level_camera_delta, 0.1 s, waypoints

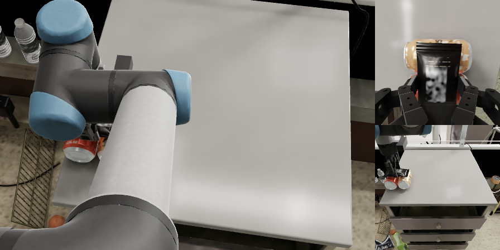R -176 823 470, 0 100 1, -11 1 -99, 61. Camera 909, 0 87 49, 100 0 0

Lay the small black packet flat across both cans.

R501503500499499500501
